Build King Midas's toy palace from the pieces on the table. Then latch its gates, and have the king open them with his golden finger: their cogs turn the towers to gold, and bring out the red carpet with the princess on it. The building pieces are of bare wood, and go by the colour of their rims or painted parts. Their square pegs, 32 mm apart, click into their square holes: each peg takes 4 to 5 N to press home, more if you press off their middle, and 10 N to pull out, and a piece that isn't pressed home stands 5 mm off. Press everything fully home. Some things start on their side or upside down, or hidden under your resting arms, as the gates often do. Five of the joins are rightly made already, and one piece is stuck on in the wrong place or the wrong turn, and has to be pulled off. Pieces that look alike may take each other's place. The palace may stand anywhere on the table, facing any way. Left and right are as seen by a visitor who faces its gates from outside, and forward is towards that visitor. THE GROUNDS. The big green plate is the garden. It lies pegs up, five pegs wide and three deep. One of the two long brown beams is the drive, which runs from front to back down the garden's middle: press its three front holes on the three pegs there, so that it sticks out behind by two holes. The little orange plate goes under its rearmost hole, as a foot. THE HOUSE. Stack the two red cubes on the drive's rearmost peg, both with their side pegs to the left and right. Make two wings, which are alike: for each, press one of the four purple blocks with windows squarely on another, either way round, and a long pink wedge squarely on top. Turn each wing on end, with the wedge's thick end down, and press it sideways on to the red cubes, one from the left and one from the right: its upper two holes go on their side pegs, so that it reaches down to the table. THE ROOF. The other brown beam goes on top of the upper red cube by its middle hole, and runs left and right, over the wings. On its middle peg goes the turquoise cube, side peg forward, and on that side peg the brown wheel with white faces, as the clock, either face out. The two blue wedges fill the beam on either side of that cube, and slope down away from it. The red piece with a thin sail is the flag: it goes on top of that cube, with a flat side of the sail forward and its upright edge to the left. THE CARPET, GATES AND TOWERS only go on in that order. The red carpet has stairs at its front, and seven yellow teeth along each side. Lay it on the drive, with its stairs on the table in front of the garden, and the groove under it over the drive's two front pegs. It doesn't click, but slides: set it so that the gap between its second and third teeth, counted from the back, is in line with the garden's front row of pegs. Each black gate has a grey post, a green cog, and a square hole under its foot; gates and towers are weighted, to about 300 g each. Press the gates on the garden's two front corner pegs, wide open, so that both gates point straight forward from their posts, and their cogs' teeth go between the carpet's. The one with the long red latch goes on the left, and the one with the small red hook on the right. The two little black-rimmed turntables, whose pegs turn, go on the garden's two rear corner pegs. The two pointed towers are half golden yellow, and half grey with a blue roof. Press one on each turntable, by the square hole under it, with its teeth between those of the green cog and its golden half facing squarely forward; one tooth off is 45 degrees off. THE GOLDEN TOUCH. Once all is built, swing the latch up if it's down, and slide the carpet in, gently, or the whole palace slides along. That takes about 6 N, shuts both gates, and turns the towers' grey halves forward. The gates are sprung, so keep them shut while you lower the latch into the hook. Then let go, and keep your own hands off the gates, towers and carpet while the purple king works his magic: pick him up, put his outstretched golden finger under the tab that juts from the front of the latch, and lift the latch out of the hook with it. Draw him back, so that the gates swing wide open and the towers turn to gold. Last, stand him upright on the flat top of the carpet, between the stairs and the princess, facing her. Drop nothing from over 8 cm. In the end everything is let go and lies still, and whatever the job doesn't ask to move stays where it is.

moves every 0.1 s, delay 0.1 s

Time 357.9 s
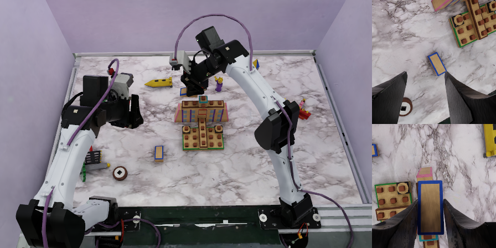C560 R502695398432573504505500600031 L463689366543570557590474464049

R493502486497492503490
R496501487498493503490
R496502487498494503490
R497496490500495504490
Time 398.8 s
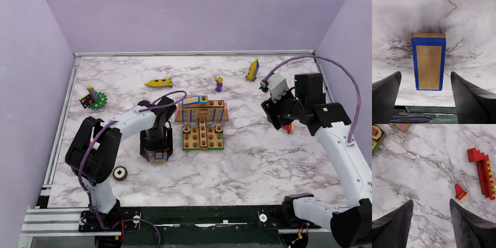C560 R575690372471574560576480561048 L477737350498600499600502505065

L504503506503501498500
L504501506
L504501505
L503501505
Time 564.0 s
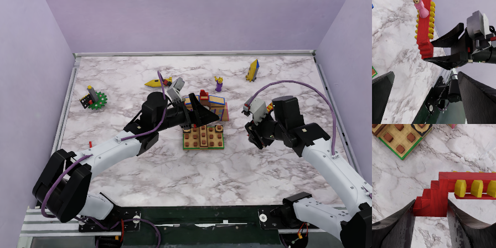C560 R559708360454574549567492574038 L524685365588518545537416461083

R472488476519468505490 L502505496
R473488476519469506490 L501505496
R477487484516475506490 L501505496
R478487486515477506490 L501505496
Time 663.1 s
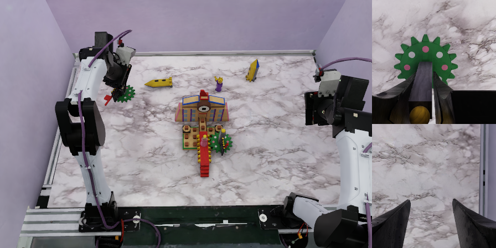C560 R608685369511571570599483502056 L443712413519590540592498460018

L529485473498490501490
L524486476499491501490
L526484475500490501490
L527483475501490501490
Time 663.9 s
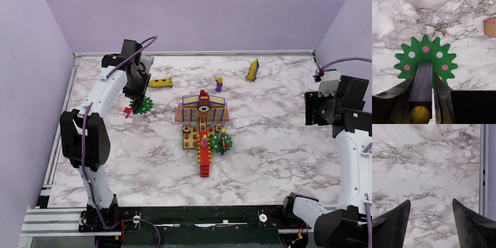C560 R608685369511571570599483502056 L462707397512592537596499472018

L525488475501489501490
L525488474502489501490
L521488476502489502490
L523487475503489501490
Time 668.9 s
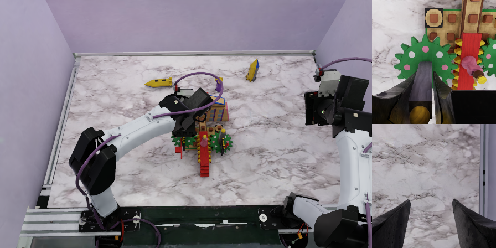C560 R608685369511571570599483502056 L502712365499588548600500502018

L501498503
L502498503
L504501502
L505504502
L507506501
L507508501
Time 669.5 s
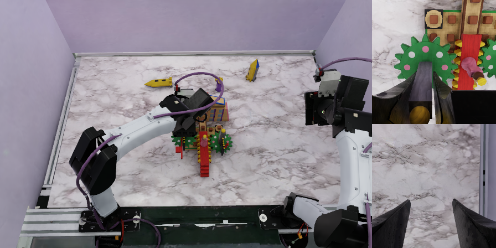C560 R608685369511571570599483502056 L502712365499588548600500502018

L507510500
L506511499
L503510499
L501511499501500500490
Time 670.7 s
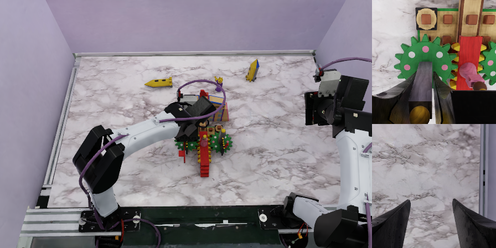C560 R608685369511571570599483502056 L504719365500587549600499501018

L500498500
L500498500
L499498499
L499498499
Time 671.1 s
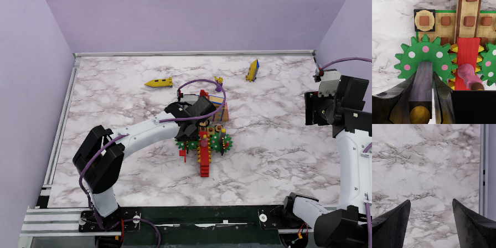C560 R608685369511571570599483502056 L505719365501587550600498501018

L499498499
L499498499
L499498499
L499498499
L499498499
L499497500
L500497500
L500496500
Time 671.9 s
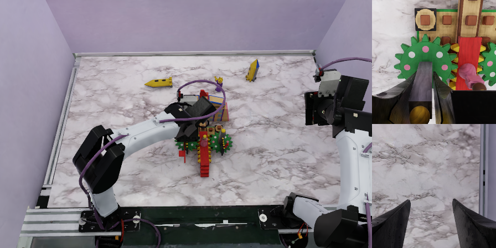C560 R608685369511571570599483502056 L504720365500587550600499501018

L500496500
L500496500
L500496500
L500496500
L500496500
L500496500
L500496500
L500496500
L500498500
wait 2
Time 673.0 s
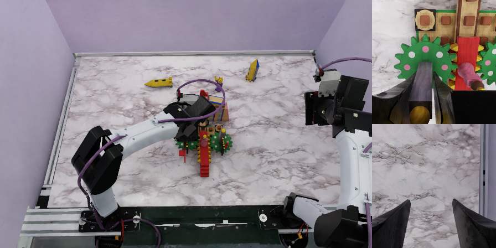C560 R608685369511571570599483502056 L505719365501586550600498501018

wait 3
L500503500
L500505500499500501490
L500506500
L500506500498500502490
L500508500498500502490
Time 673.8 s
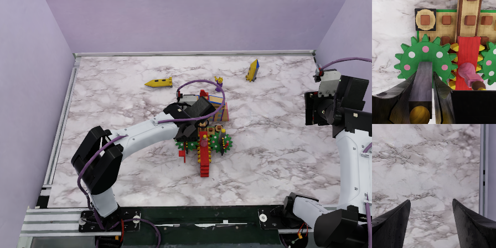C560 R608685369511571570599483502056 L504719365501586550600498501018

L500510500498500503490
L499513500497500504490
L499515500497500504490
L499517500496500505490
L499518500496500505490
L495523494494500505490
L492526489492501506490
L488531484490501507490
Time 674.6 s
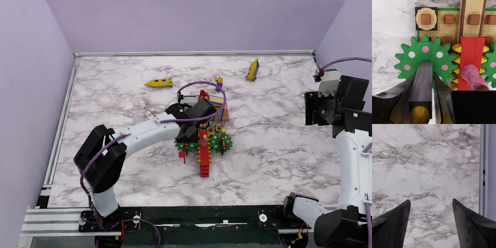C560 R608685369511571570599483502056 L504722365500587549600500501018

L483536478486501510490
L479540473483501512490
L476543469480502514490
L477541469481502513490
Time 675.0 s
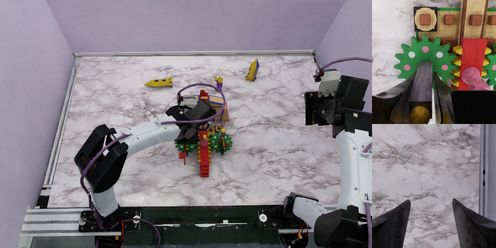C560 R608685369511571570599483502056 L504724365500587549600499502018

L477541469481502513490
L477541469481502513490
L477541470481502513490
L483531477485501510490
L488521485490501507490
L494512492494501504490
L499503499498501502490
L499498500498501502490
L500492501499500501490
L500493501
L500493501
L500496501
L500498501
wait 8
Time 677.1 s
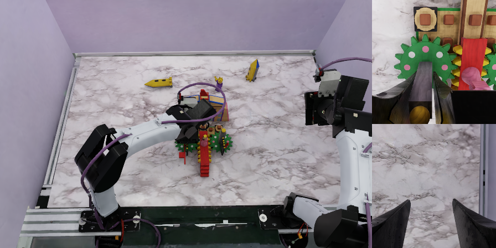C560 R608685369511571570599483502056 L504723365499587549600500502018

hold
hold
hold
L501501500500501500520
L501501500500501500520
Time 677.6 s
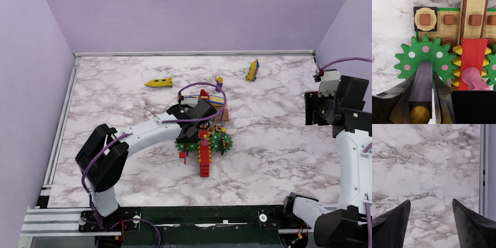C560 R608685369511571570599483502056 L504723365499587549600500502018

L501501500500500500518
L497505497
L495509495
L495509495498501502500
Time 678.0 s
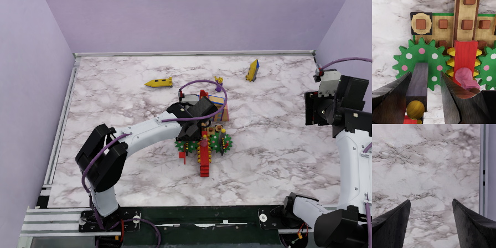C560 R608685369511571570599483502056 L506721366501586550600498502037

L495509495498501502500
L496503496498500502500
L497496497498501502500
L498490498
L498488498497500502500
L497490496497501503500
L497491496497501502500
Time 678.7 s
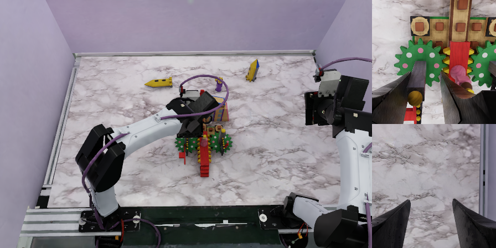C560 R608685369511571570599483502056 L507715367501586551600498502037

L498494495497501502500
L497494495496501502500
L498494495497501502500
L498494495496501502500
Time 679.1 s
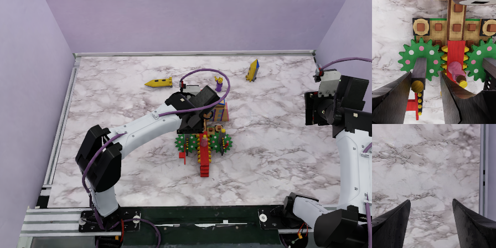C560 R608685369511571570599483502056 L507709368501586551600498502037

L498495494496501502500
L498495495496501502500
L497495493496501503500
L495495492495501504500
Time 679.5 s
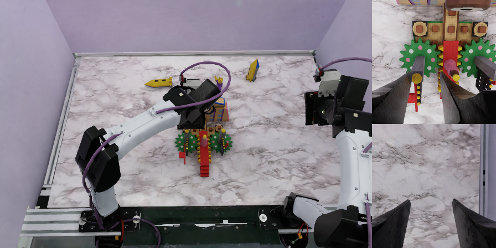C560 R608685369511571570599483502056 L508702369502585553600497502037

L492486491494500503500
L490478492494499503500
L484484500491493500521
L479494508488488497521
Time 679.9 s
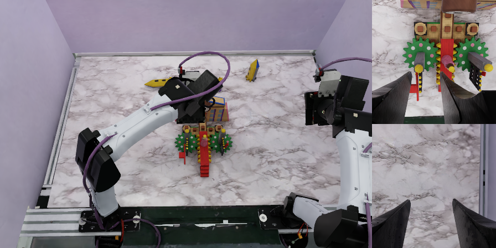C560 R608685369511571570599483502056 L507691369504584554600495502040

L474516518484482494515
L474530523482480492500
L481536523482480490500
L487534523484481487500
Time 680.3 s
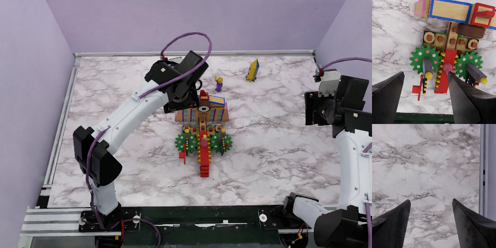C560 R608685369511571570599483502056 L499688377500587549597489520057

L491530524485481485500
L491529525486480484500
L492527528488480483500
L492528529488479483500
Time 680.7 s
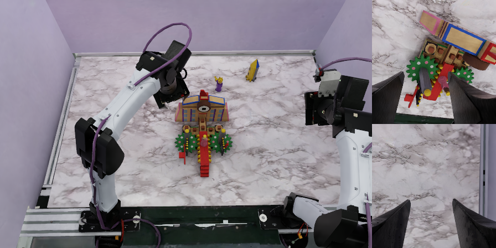C560 R608685369511571570599483502056 L492693386501591541589481541057

L493528530489479482500
L493526532489479482500
L493526532489479481500
L493526532490479481500
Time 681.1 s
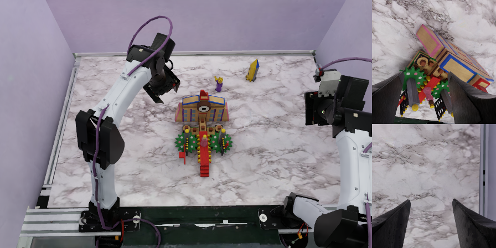C560 R608685369511571570599483502056 L486697396505593535575473561057

L492526531489479481500
L492526530489479481500
L492525532490479481500
L491527530489478481500
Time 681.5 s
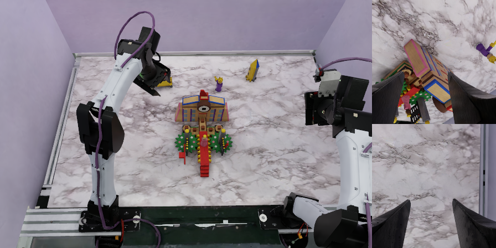C560 R608685369511571570599483502056 L481700407510594532555468577057

L490527530489478481500
L490526531490478481500
L490526530489478480500
L490526530489478480500
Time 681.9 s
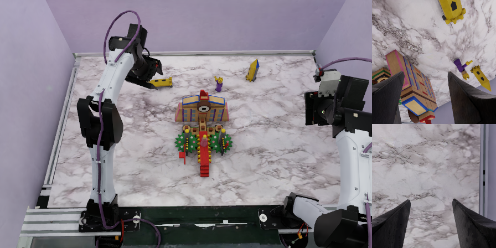C560 R608685369511571570599483502056 L475704417516594531532465588057

L490529530489478479500
L490533529488478479500
L496539523488483482500
L502540520490487485500
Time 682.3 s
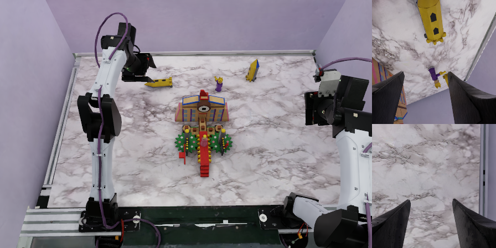C560 R608685369511571570599483502056 L469708428522592532507466594057

L507539513491491487500
L509530508494494489500
L509526506496497491500
L509525505496498492500
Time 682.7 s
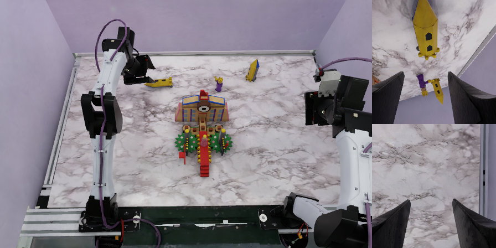C560 R608685369511571570599483502056 L469715433526592530496470595057

L509529502495499493500
L509533500494500494500
L509532498494500494500
L510532497494501494500
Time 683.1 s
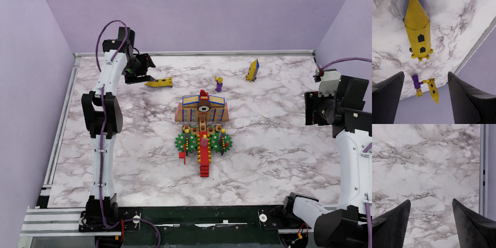C560 R608685369511571570599483502056 L469716435526591532493468595057

L511533496493501494500
L512533496493501494500
L511533495493501494500
L510530495493501494500
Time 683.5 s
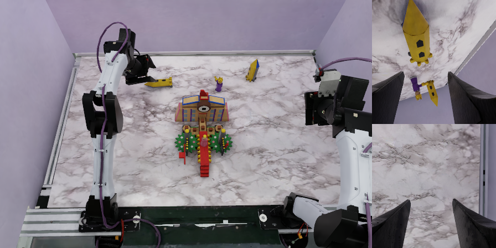C560 R608685369511571570599483502056 L469719436526591532493468595057

L509526494494501494500
L509525493494501495500
L509525493493502495500
L509524492493502495500
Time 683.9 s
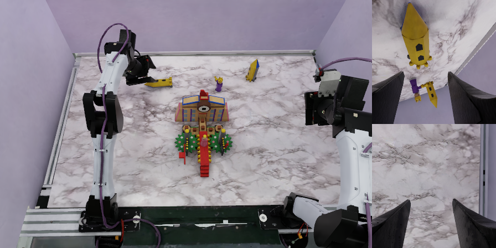C560 R608685369511571570599483502056 L469720437526591533492468595057

L508522492494502495500
L508522492494501495500
L508522492494501495500
L508521492494502495500
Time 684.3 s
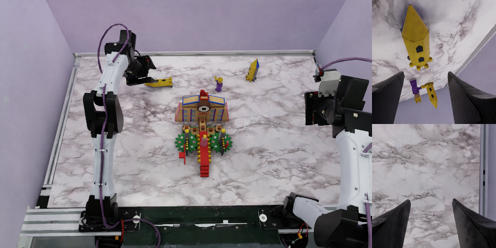C560 R608685369511571570599483502056 L469721437526591532492469595057

L508520492494502495500
L508519492494502495500
L508519492494501495500
L508519492494501495500
L508519492494502495500
L508519492494502495500
L508519492494502495500
L508519492494501495500
L508519492494501495500
L507519492494501495500
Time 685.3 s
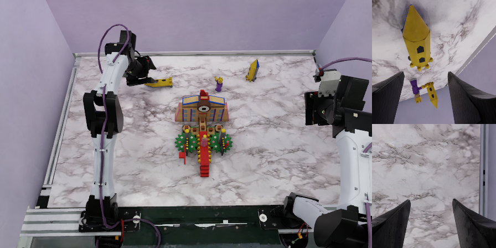C560 R608685369511571570599483502056 L470721437527591532492469595057

L507519493494501495500
L506518493495501496500
L506518494495501496500
L506518494495501496500
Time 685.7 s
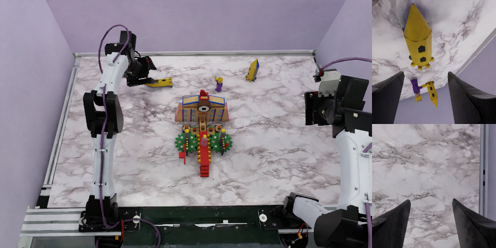C560 R608685369511571570599483502056 L470722436528591531492470595057

L506517494495501496500
L506517494495501496500
L505517494495501496500
L505517494495501497500
L506517494495501497500
L506517494495501497500
L505517494495501497500
L505517494495501497500
L505517494495501497500
L505517494495501497500
L505517494495501497500
L505516495495501497500
L504513495496500497500
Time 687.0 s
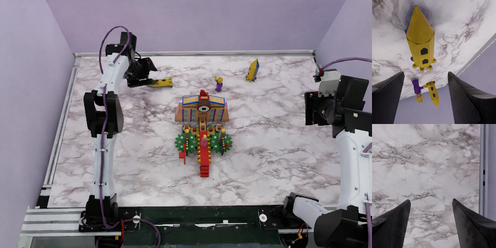C560 R608685369511571570599483502056 L471723436529591529492472596057

L502507497
L501501498
L501496501
L501496501
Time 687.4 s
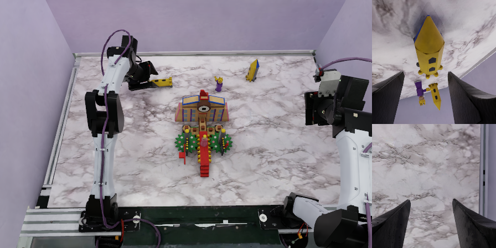C560 R608685369511571570599483502056 L471727435530592526492475597057

L501496501
L501496501
L501496501
L501496501
L500496501
L500496501
L500496501
L501496501
L501496501
L500497501
L500497501
L500497501
L500497501
L500497500
L500497500
L508496501501501500500
L515494502501502500500
L516499504
L515505505
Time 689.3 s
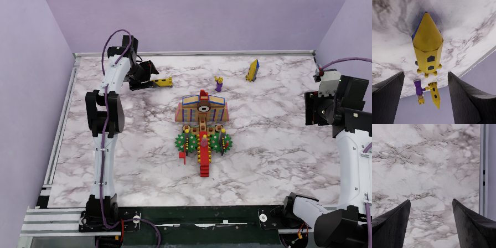C560 R608685369511571570599483502056 L473726435531591527492474596057

L511514503
L506518504
L504516507
L505511508
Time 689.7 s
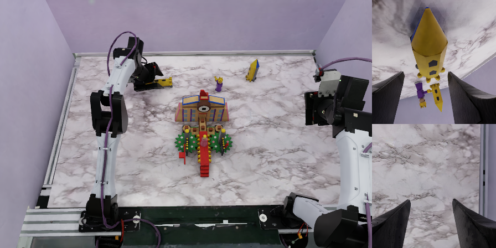C560 R608685369511571570599483502056 L476730436532591525493476597057

L505508508
L505505507
L504505507
L504504507
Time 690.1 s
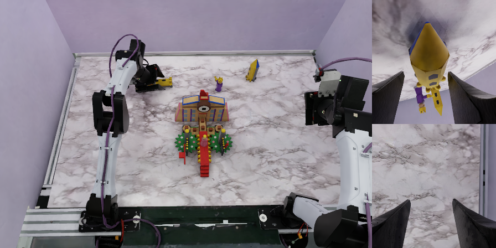C560 R608685369511571570599483502056 L477734436532591525493476597057

L504505508503500501500
L505505507503500501500
L504503507
L503502505
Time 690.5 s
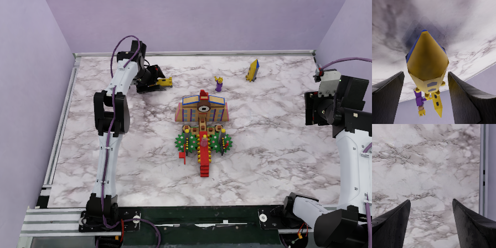C560 R608685369511571570599483502056 L478735437532591526493475597057

L501503503
L500502503
L500502503
L500502502
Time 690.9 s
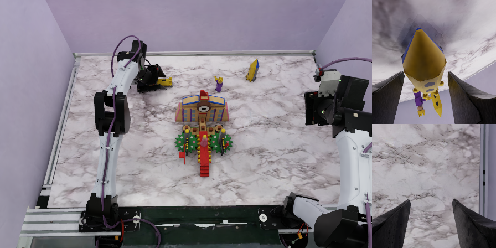C560 R608685369511571570599483502056 L479735438533591527493474596057

L500502502
L500502502
L500502502
L500502502
L500502502
L500502502
L500502502
L500502502
L500502502
L500501502
L500501502
L499501502
L499500503
L498499503
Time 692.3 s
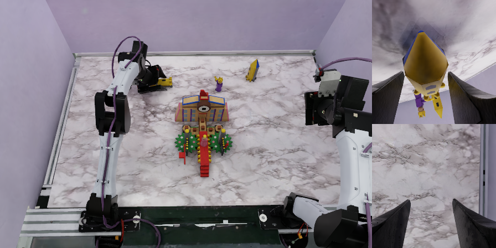C560 R608685369511571570599483502056 L479736438532591526494475597057

L498499503
L498499502
L498499502
L498499502
L498499502
L498499502501500501460
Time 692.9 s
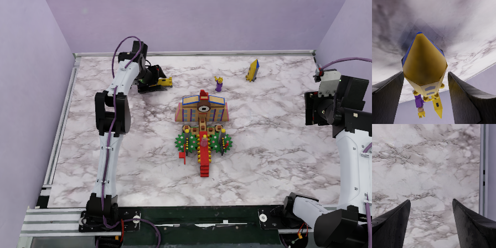C560 R608685369511571570599483502056 L479736438532591526494474596057

L499498502501500501460
L499498502501500501460
L499499500500500501462
L499499500500500501462
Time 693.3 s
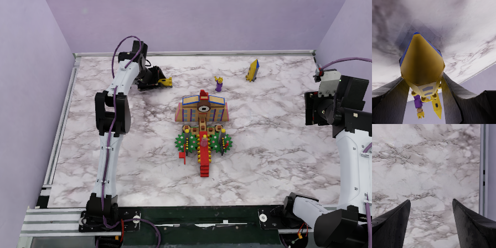C560 R608685369511571570599483502056 L479736439532591527493474596039

L499499500500500501462
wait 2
L499489500
L500479500
L500472502504504502490
L501466502508508502490
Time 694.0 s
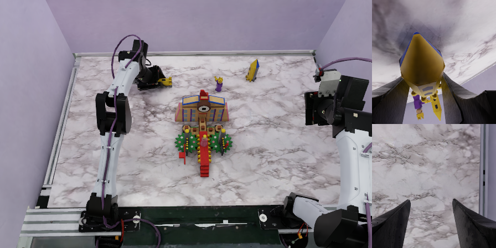C560 R608685369511571570599483502056 L479735439530592527493474596039

L502469501513513504490
L502473502516518505490
L502470503520520507490
L503457509526522507490
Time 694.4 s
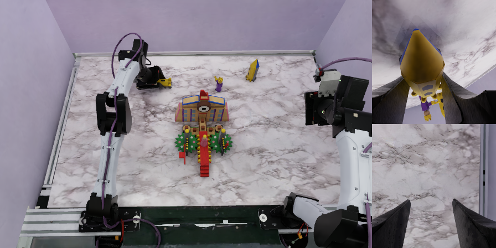C560 R608685369511571570599483502056 L478736438528592527503471596039

L502455509528522508490
L501454511529522509490
L500453512530522509490
L500452513531522509490
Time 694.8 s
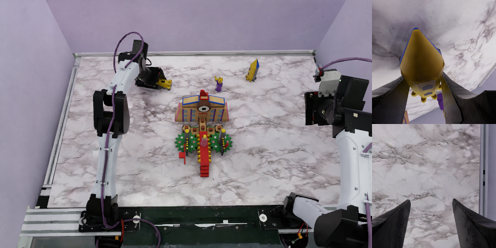C560 R608685369511571570599483502056 L478735437527590535524459588039

L499451512531521510490
L499450512532521511490
L499450511532520511490
L499449511533520512490
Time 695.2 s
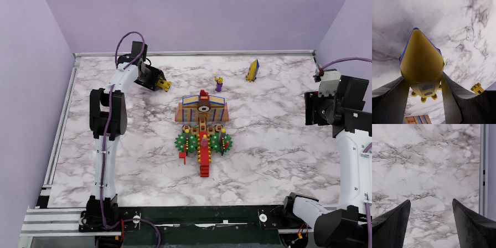C560 R608685369511571570599483502056 L477733437526586544543449574039

L498449510533520512490
L497448510533519513490
L496447510534519513490
L495447509534518514490
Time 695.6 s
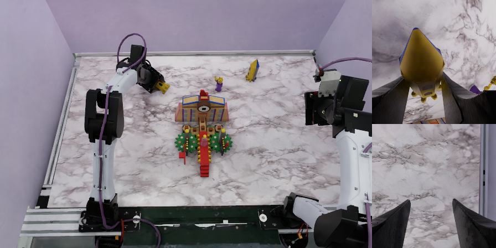C560 R608685369511571570599483502056 L476732434525581553561444556039

L495446509534518514490
L495446508535517515490
L495446508535517515490
L494446507535516516490
